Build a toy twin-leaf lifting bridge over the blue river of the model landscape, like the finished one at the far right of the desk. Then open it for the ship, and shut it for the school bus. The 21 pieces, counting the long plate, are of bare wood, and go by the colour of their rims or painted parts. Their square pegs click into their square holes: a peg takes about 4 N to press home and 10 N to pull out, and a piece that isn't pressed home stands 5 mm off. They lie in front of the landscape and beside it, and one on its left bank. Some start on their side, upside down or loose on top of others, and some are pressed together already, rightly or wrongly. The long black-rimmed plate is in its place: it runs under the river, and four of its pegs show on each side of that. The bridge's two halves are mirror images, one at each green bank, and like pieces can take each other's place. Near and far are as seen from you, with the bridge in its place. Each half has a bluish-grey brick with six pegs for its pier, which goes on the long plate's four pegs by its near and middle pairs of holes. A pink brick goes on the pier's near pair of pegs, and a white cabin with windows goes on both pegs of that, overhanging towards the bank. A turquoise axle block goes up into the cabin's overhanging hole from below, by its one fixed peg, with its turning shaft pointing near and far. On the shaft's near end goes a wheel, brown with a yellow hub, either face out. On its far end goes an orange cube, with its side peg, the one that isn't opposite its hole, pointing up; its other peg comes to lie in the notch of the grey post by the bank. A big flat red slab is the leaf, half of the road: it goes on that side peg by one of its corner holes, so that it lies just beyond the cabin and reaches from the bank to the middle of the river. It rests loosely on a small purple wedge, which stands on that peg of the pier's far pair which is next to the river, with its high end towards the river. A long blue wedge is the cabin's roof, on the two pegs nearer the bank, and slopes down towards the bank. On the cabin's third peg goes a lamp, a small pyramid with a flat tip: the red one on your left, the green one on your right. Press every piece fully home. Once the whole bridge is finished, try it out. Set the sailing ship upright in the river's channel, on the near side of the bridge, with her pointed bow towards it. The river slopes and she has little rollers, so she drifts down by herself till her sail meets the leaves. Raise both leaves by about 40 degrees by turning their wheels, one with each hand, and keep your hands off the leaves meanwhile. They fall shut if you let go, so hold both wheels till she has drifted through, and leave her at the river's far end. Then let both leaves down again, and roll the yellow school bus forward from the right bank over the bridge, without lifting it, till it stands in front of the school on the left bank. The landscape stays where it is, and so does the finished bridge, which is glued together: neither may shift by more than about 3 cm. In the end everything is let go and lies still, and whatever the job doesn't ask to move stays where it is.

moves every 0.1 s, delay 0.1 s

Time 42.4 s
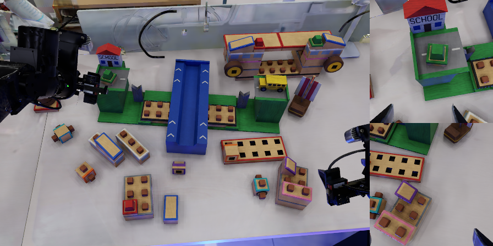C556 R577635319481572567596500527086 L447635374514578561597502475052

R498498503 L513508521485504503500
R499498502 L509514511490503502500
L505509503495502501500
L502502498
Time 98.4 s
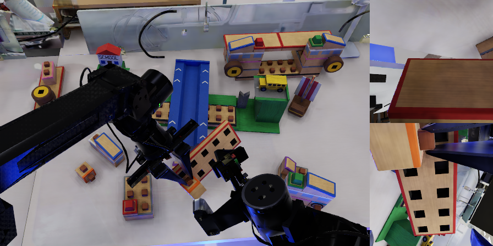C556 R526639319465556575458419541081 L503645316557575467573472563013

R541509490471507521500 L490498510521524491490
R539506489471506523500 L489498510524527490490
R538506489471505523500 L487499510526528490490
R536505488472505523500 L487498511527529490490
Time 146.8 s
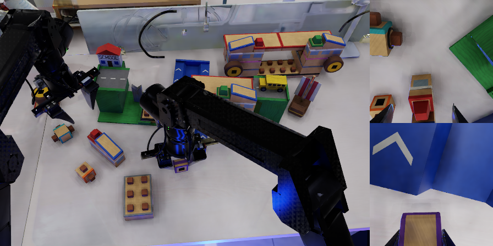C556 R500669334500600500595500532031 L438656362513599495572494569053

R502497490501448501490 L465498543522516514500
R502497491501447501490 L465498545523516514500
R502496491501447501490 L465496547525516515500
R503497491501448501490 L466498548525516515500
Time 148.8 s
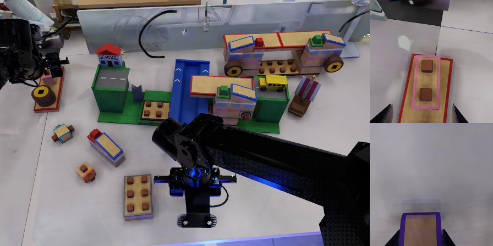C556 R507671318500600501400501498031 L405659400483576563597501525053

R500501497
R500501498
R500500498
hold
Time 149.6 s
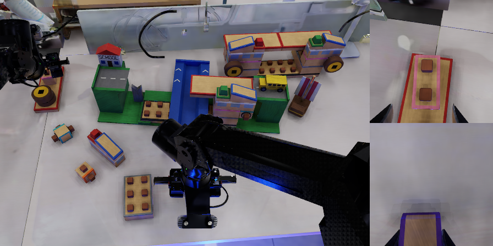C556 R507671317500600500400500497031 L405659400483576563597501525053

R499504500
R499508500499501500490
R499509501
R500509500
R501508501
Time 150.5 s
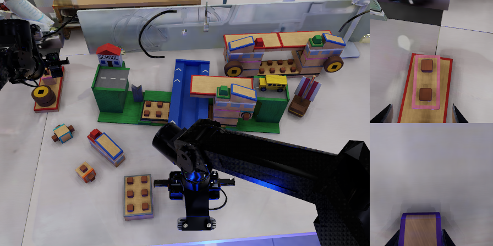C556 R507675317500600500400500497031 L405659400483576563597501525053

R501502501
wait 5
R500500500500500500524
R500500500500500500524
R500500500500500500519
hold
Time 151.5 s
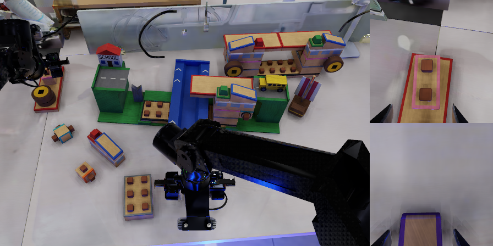C556 R507675317500600499400500498053 L405659400483576563597501525053

hold
hold
L500509507
L499518514500501500500
L498522518
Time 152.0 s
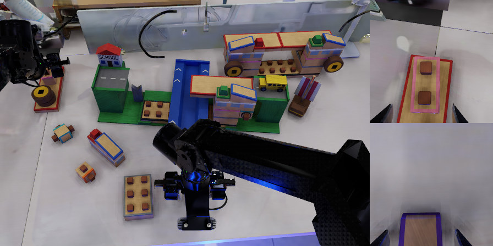C556 R507675317500600499400500498053 L405661401484576562597501525053

L496520519
L496513516
L497510513
L498504507
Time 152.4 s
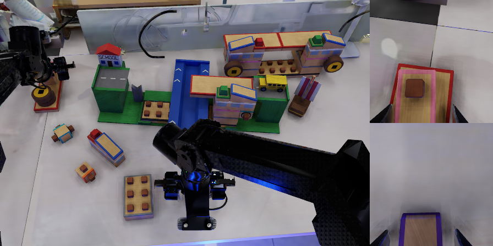C556 R507675317500600499400500498053 L404670407484577562597501524053

L498500503
L498497501
L498497501
L498498501
L498498501
L499498501
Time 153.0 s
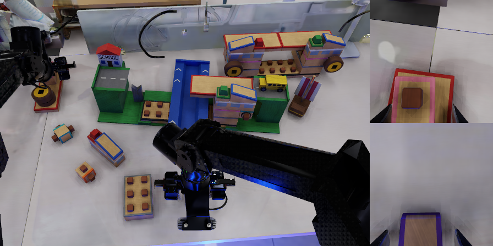C556 R507675317500600499400500498053 L404670409484577562597501524053

hold
hold
hold
hold
L500500500499500500460
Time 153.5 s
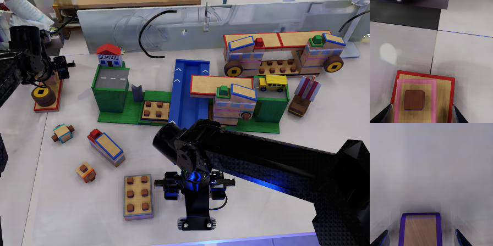C556 R507675317500600499400500497053 L404670409484576563597500524053

L500500500499500500460
L500501499500500500461
L500501499500500500469
L500501499500500500469
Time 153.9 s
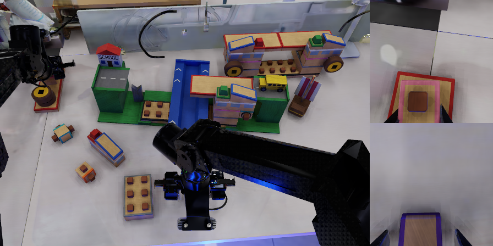C556 R507675317500600499400500497053 L404670409484576563597501524031

L500501499499500500469
hold
hold
hold
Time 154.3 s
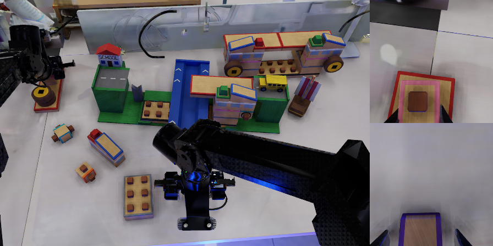C556 R507675317500600499400500497053 L404670409484576563597501524031

hold
R501485500500501500500 L501491499500501499490
R502471500500502501500 L502482498
R512467500499513505500 L508469491500505500490
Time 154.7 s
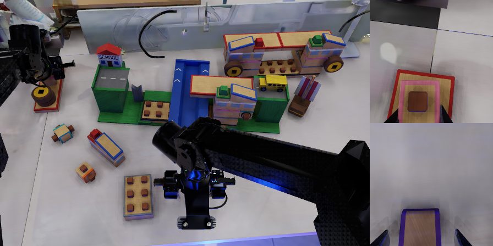C556 R507670318499600500400499498053 L404669408485578561597500523031

R522472498498523509500 L513456485502508500490
R531480498497533512500 L521455476503514500490
R532484499497538515500 L526464467502518501490
R531485501497540517500 L532477462502521501490
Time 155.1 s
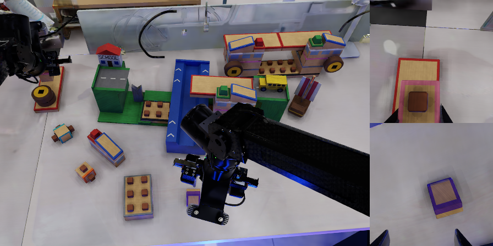C556 R518661317485599500407486535053 L410656398495579561600500509031

R530485502497540518500 L534483461503523500490
R530485501497540518500 L534486461504524500490
R529486501497540518500 L534488460504524500490
R529485502497540518500 L535489460504524500490
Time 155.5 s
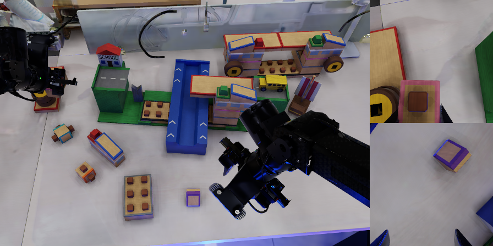C556 R530655318468594509436472572053 L422653383511579560599499483031

R530485502497540518500 L536491460504524500490
R531484502497540518500 L535493459503524500490
R530485503497540518500 L535494458503524499490
R531485503497540518500 L535496456503524499490
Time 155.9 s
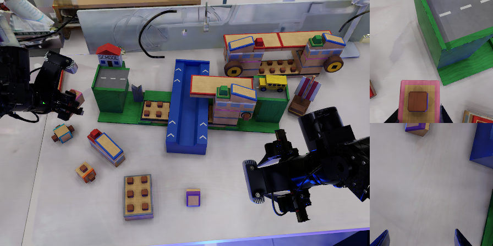C556 R545649318457586529495466594053 L437651364531578554587499452031

R531484503497540518500 L536497455502524499490
R531484503498540519500 L536498455502524499490
R532485503498540519500 L535499455502524499490
R533484503498539519500 L535500454501524499490
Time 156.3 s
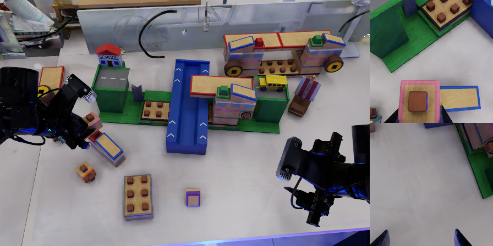C556 R558643319460578549549473583053 L450652346546578543569499428031

R533484503498539519500 L535500454501524499490
R532485502498538518500 L535500453501524499490
R531486502498537517500 L534501453501524498490
R526489502498530514500 L534502453501524498490
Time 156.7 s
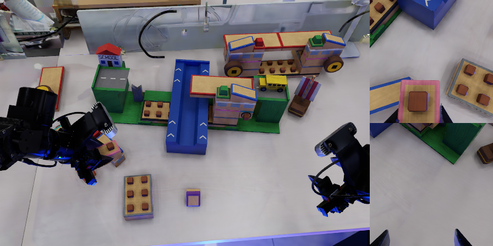C556 R571637319472572564587490549053 L464652329557578528544500410031

R522491502498525511500 L534503453500523498490
R512494503499514506500 L531505457500521498490
R505497502500506503500 L528507460500519498490
R502499502 L519513474500513498490
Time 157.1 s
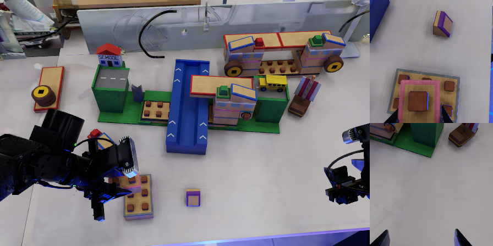C556 R576635319479571567595499530053 L474655314562578513521499402031

R502499502 L511517487501507498490
R501499503 L506510497501503498490
R501499503 L504502500
R501498502 L503498501
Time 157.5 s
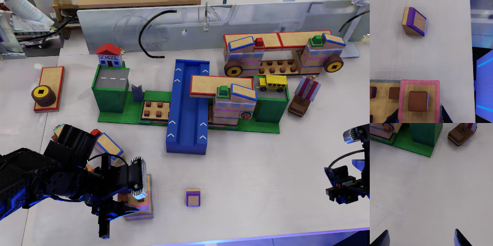C556 R576635319479571567596500529053 L478660309562578507512499401031

R500498502 L503498501
R500498502 L503498500
L503498500
L503498500
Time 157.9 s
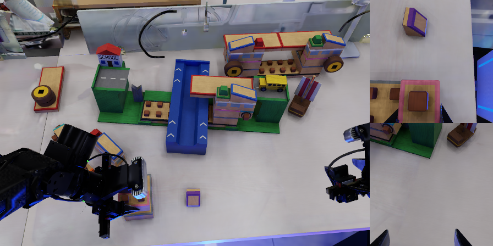C556 R576635320479571568596500529053 L478660309563577507512499401031

L502499500
hold
hold
hold
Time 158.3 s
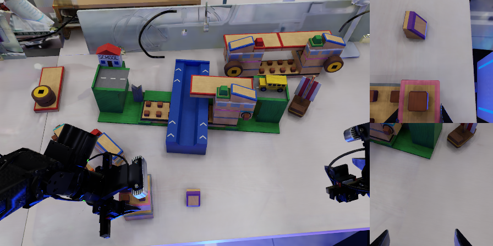C556 R576634320479571568596500529053 L478660309564577507512499401031

L501503500
L501506500501500499490
L500506500
L500505500
L500502500
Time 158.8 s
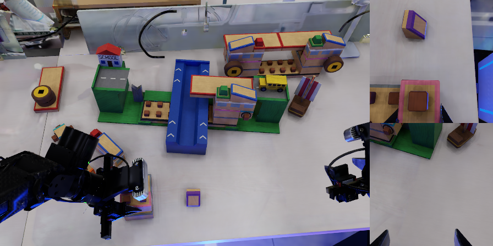C556 R576634320479571568596500529053 L479661309564576508511500401031

L499502499
hold
hold
hold
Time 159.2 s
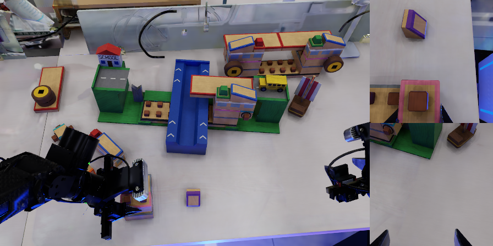C556 R576634320479571568596500529053 L479662309564576508511500401031

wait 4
L500501501
L500503501
L501503500
L500503500
L500503500
L500503500
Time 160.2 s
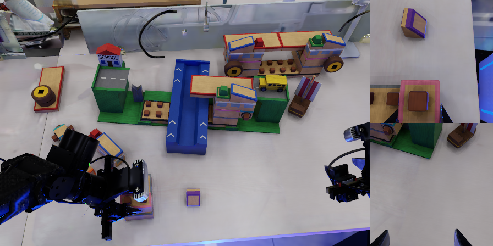C556 R576634320479571568596500529053 L479663309565576508511501401031

L500503500
L499504501
L499504501
L500505500
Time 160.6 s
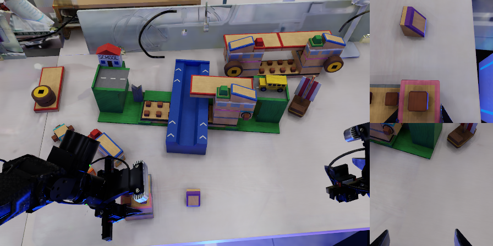C556 R576634320479571568596500529053 L479663309565576508511500401031

L499506499499500501490
L498507499498499502490
L497507498
L495509498498499503490
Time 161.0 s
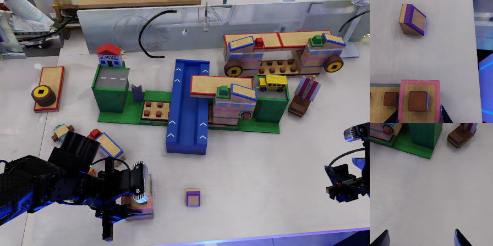C556 R576634320479571568596500529053 L479664309565576507511500401031

L494511498498499505490
L493512497498499505490
L492514497498498506490
L491516496498498507490
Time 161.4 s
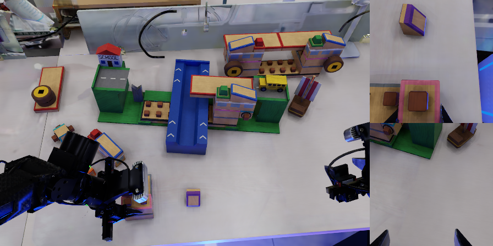C556 R576634320479571568596500529053 L479665309565575507512499401031

L490516496498498508490
L489518495497498508490
L488520494496498509490
L488519493496498509490
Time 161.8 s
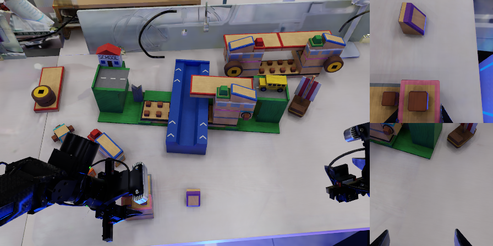C556 R576634320479571568596500529053 L479666309565575507511500401031

L486520493496498510490
L485522492495497511490
L500500500500500500490
hold
L498503499
L498503499
L498502499499499501524
L498500499499499501524
L498500499499500501519
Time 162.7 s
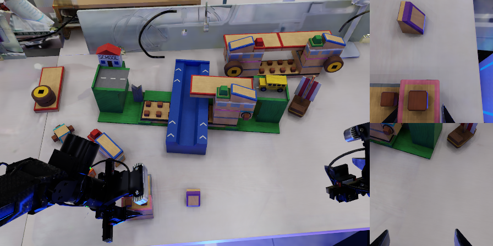C556 R576634320479571568596500529053 L479666309565575507511500401050

hold
hold
hold
hold
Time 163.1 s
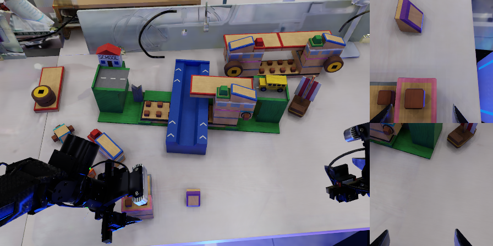C556 R576634320479571568596500529053 L479666308565576506511499401053

hold
hold
hold
L492488499500499501500
L483476498501498500500
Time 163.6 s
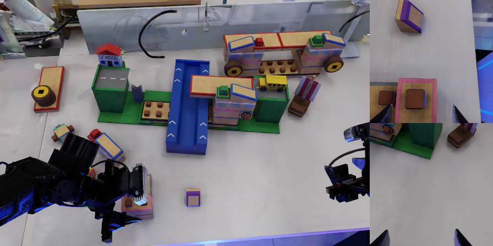C556 R576634320479571568596500529053 L478665308565576506511498401053

L490466497502491499500
L502462494502486497500
L517474496504474495500
L526489498505464494500
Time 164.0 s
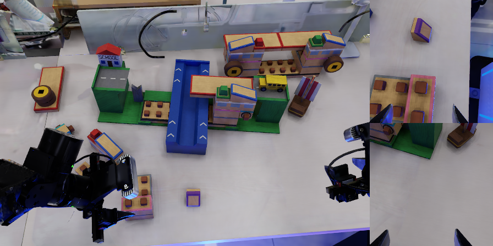C556 R576634320479571568596500529053 L477652307565574518524503403053

L530502502505457493500
L531505506507453491500
L529509507508452490500
L528510507509452489500
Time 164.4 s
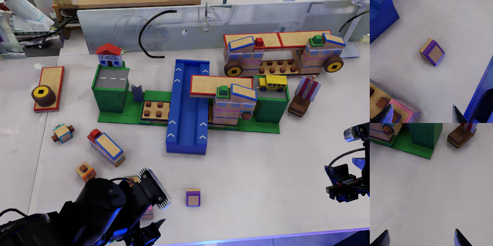C556 R576634320479571568596500529053 L492656303549567555570508429053

L527510506510453489500
L527509504511454488500
L523511503511457489500
L518515502510460491500
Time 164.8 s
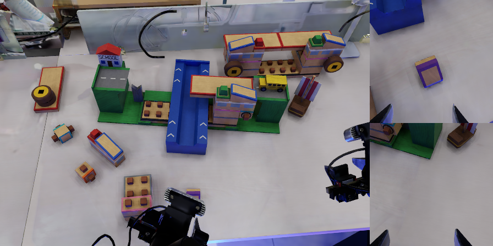C556 R576634320479571568596500529053 L503662304521558578595507469053

L508514508508471494500
L500512514506482496500
L497504512505490497500
L497498507505495499500
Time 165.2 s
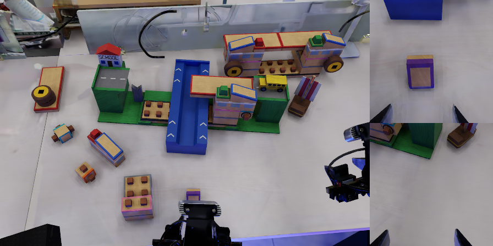C556 R576634320479571568596500529053 L508669306499553585600501500053

L497495503504498500500
L497495502504499501500
L497495502504499501500
L497495502504499501500
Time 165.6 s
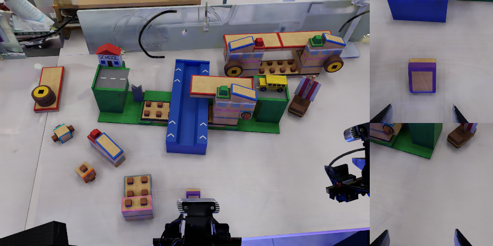C556 R576634320479571568596500529053 L508669307498552585600501502053

L497497502
L498498501
hold
hold
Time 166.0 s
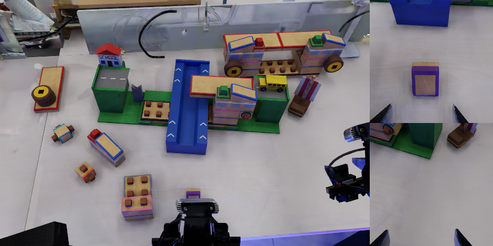C556 R576634320479571568596500529053 L507668307497550587600501503053

hold
hold
L501504509
L502509519
L502513524
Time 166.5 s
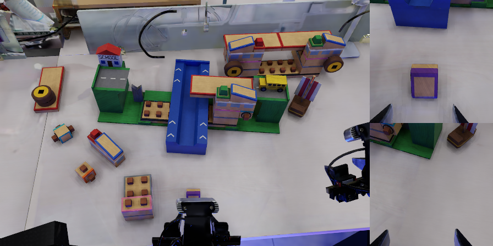C556 R576634320479571568596500529053 L507668309497549587600500503053

L502516523
L503515518
L503512514
L503508507
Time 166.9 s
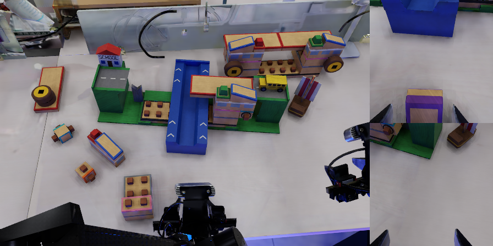C556 R576634320479571568596500529053 L506673319495548587600501505053

L503506501
L502505499
L502505499
L502505499
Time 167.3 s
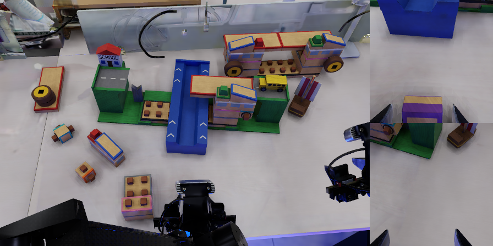C556 R576634320479571568596500529053 L507673319496548587600501505053

L502505499
L501503499
hold
hold
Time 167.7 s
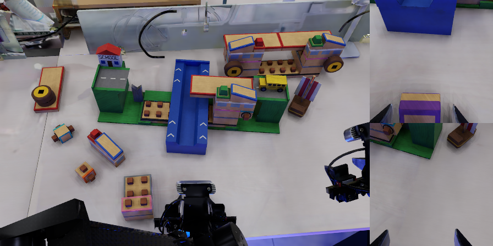C556 R576634320479571568596500529053 L507674319497549587600501504053

hold
L500500500500500499460
L500500500500500499460
L500500501500500499460
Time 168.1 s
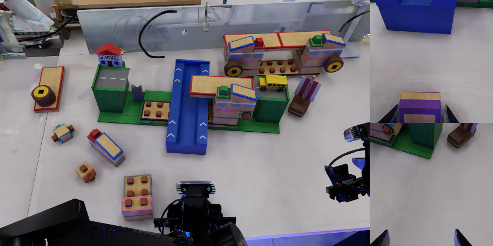C556 R576634320479571568596500529053 L507674319497550587600500503031

L500499501500500500470
L500499500500500500470
L500500500500500500470
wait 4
L500489500500499499490
L499479500
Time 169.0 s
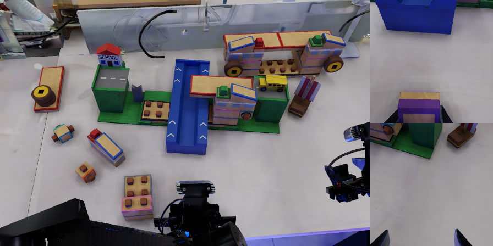C556 R576634320479571568596500529053 L507674319497550586600501503031

L494476502493492491490
L488479503486485485490
L481487504479478478490
L476492504475474474490
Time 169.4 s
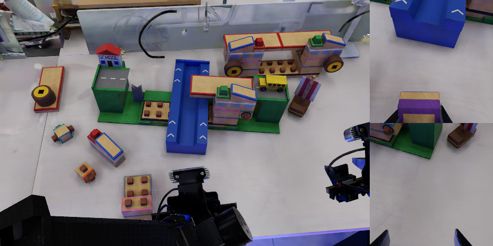C556 R576634320479571568596500529053 L505666320495560580598488516031

L476495502473471471490
L477494501472471471490
L479494501472471471490
L481493501472471471490
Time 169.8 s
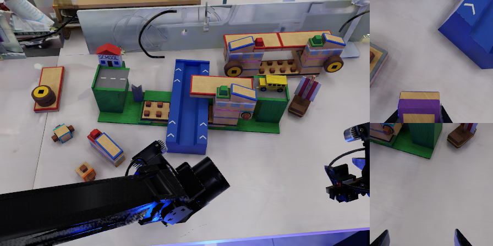C556 R576634320479571568596500529053 L494662323498586550571466562031

L482492501472471470490
L482491500472472470490
L484490500472472470490
L485490501472472470490
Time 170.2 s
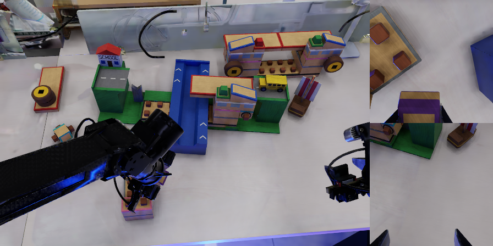C556 R576634320479571568596500529053 L487659324517595525533470589031

L486492500474474472490
L488494499476476474490
L494503498483484482490
L500511498490492488490
